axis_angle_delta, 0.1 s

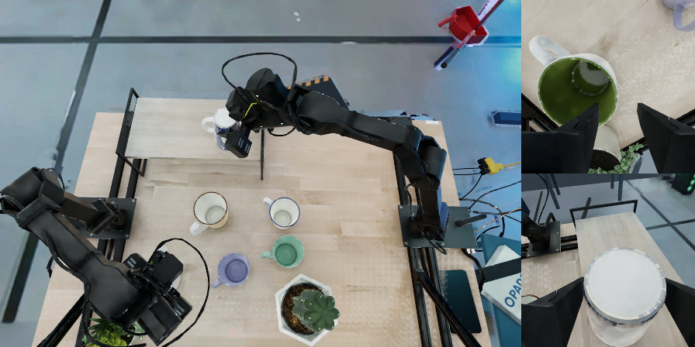R 209 105 269, 21 80 -56, 97 -25 1, 69. L -189 250 134, 1 2 -100, -62 -78 -2, 35. Camera -171 5 899, 36 2 -93, 3 -100 -1

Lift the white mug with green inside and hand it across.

right position: 0.0 0.3 -0.8; rotation: 0.48 0.16 -0.86 2.2; gripper: 2.8
left position: -0.3 0.4 -1.6; rotation: -0.02 0.01 -1.00 1.3; gripper: 3.6
